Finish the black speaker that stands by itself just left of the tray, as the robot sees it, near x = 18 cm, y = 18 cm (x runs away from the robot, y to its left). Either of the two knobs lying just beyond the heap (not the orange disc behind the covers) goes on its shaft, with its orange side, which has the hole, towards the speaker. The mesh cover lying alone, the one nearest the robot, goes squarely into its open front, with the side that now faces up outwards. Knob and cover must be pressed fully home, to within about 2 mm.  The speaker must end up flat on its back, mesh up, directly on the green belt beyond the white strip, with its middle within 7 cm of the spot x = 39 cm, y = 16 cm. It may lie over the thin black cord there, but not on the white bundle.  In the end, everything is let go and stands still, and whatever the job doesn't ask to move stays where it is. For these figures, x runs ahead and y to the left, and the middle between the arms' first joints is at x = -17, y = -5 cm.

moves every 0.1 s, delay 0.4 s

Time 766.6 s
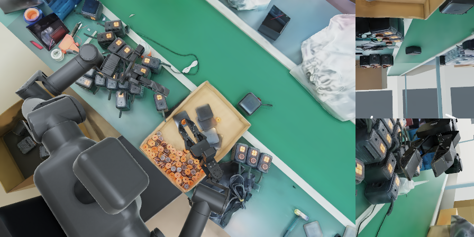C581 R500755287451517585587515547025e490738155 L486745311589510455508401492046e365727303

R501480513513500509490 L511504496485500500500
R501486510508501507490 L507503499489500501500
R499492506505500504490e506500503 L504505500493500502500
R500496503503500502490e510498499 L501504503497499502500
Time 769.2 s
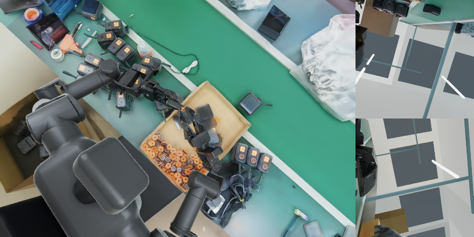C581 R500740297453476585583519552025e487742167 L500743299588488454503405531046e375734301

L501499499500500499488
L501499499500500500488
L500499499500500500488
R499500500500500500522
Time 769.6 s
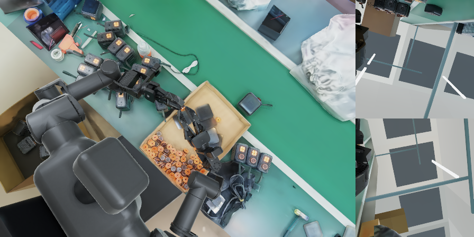C581 R500740297453476585583519552025e487742167 L500743298588488454503405531025e375734300

R499500500500500500522
R499500500500500499517
R500500499500500499507
hold
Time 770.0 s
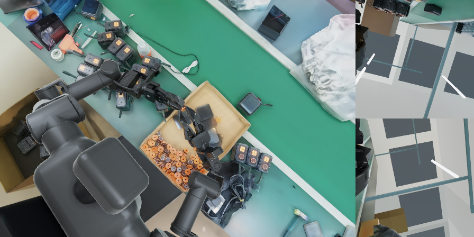C581 R500740297453476585583519552026e487742167 L500743298588488454503405531025e375734300

hold
hold
hold
R506499489499500500534 L492504510
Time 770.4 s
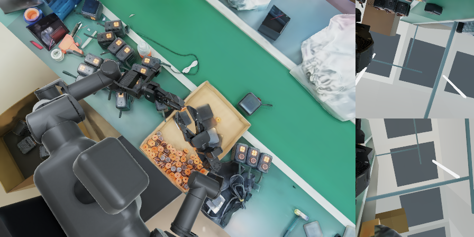C581 R500740297453476585583519552045e487742167 L500743298588488454503405531025e375734300

R512497478498500499534 L483508521
R505506482491502494526 L483511519508502503490
R494514492486503491510 L488509510515504505490
R485516495485502490500 L490504505517504505490
R483518496484502489500 L490505503517504505490
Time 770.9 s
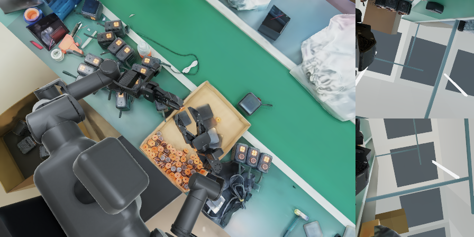C581 R501739294452477585583519552062e488741164 L498744300588487454502405531025e375734301

R481519497484502489500 L489507501518505505490
R481518497485502489500 L489506501518505505490
R481518497485502490500 L489505501517504505490
R481517497485503490500 L489506501517504505490
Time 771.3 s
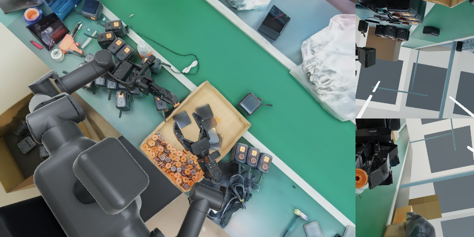C581 R500745291455500589588518544080e491737154 L493747304586502449510401512025e372730306

R482516498485502489500 L489506501518505505490
R482515499485502489500 L489506501518505505490
R483514500486502489500 L489506500517505505490
R481513500486502490500 L488506500517505505490
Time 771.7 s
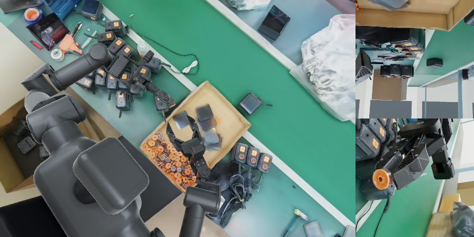C581 R493754290462528588592514536080e494734150 L489750304582521446517402486025e368725309

R482514502486502490500 L488506501518505506490
R482512504486501490500 L489506501518504506490
R484515510490501492500 L489506500517504505490
R485516517495500495500 L489506500517505505490
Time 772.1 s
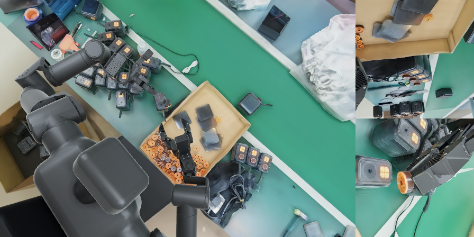C581 R487763288472553580596507529080e496736155 L484753304576541449522410461025e365721312

R488525520497500498500 L489506501518505505490e493486508
R491526524 L489506500518505505490
R496516514 L488506499517505505490
R499506504 L489506500517505505490
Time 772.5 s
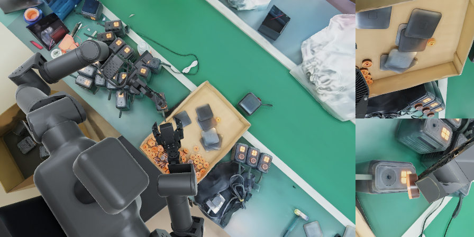C581 R481770290482569570597500525080e497740170 L480756304569558457526425439025e363718314

L489506501517505505490
L489506499517505505490
L490507499517505506490
L492507499516505506490
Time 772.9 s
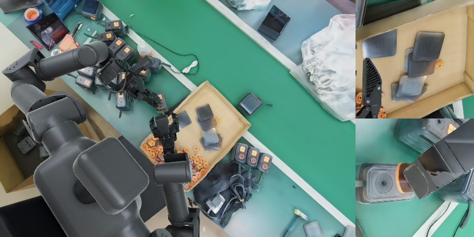C581 R478778296482571569597500525080e495742176 L475759305562573470526445420025e361713316

L494510502517506505490
L495513504517506505490
L498514504515505505490
L501515505513504504490
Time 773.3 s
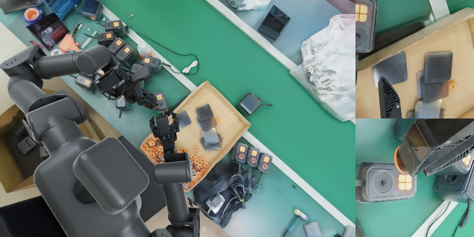C581 R478778296483571569597500525080e495742176 L471762306554583486524469408025e361710320

L502511504509503502490
Re506498500 L501507502505502501490
Re506498500 L500503501
hold
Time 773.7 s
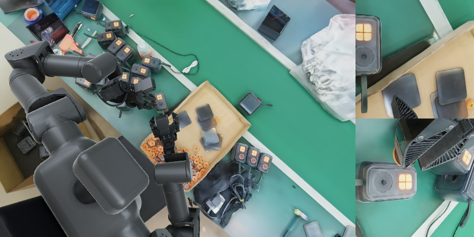C581 R479778297483571569597500525080e495742176 L469768308547588503519493402025e364708324

hold
hold
hold
hold
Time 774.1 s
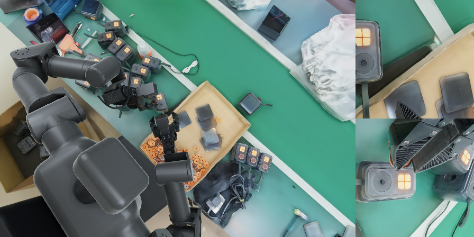C581 R479778297483571569597499525080e496741176 L469771309546588507517500401025e366709325

hold
hold
R500501502 L502500501
R499503503 L505501500
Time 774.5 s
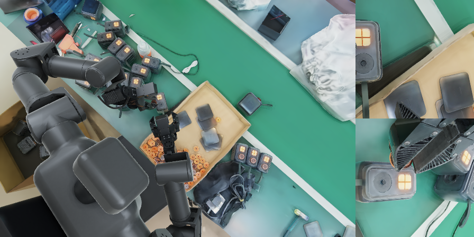C581 R478778297483571569597500525080e497741176 L469771309546588508517500401025e366709325

R498504504 L506502500
R498502503 L504501500
R499502503 L504501501
R499503504 L504502500
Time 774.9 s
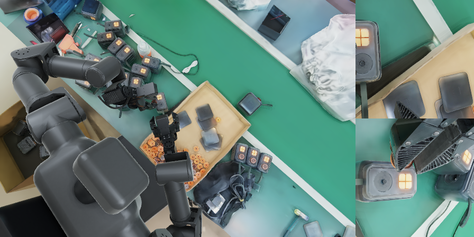C581 R479779297483571568597500525080e497741176 L470770309546588508517500401025e367710326

R499504504 L505502500
R499502503 L504501500
R499502504 L504501500
R499503505 L505501500
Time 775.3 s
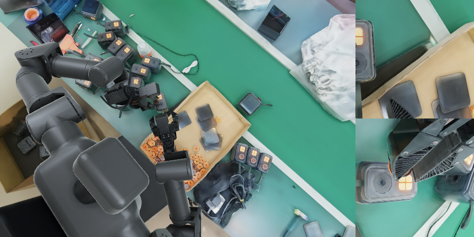C581 R478780298483571568597500525080e496741177 L472771309546588508517500401025e369711326

R499504504 L505502500
R499502503500501500500 L504501501
R499502503 L504502500
R498503503e504499501 L505502500
